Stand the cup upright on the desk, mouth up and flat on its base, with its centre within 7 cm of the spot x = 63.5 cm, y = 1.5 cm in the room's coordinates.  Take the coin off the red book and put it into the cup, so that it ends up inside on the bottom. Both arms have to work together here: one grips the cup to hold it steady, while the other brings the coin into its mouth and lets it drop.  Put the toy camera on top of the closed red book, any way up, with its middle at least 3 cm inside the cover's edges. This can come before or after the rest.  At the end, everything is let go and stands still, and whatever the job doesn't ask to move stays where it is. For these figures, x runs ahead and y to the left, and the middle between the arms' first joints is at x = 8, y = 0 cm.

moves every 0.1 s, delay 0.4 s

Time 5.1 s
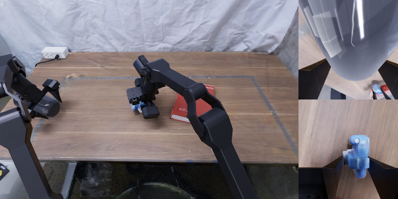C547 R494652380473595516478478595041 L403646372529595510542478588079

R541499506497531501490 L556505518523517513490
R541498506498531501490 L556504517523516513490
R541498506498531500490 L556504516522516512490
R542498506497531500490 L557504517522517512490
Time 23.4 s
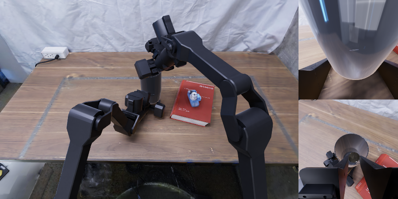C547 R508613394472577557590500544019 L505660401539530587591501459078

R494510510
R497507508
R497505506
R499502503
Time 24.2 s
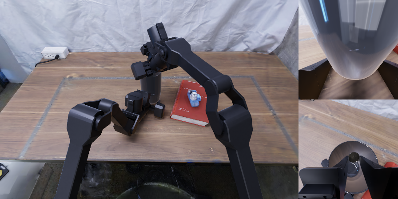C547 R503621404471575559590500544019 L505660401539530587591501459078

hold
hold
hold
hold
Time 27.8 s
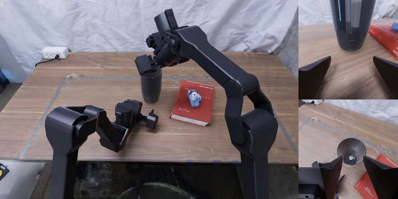C547 R508607393471575559590500544044 L497656382539530587591501459086

L501498501
L501498501
L500498501
hold
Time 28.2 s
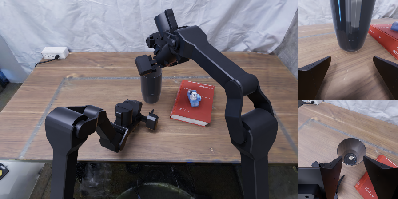C547 R508607393471575559590500544044 L497656382539531587591501459086

L501498501
hold
hold
hold
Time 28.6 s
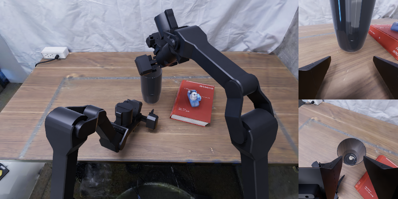C547 R508607393471575559590500544044 L497655382539530587591501459086

hold
hold
hold
hold
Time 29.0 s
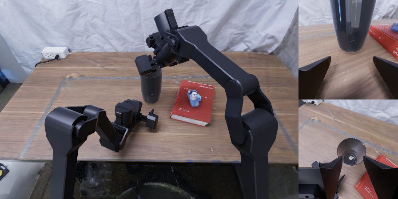C547 R508607393471575559590500544044 L497655383539530587591501459086

hold
hold
hold
hold
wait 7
done
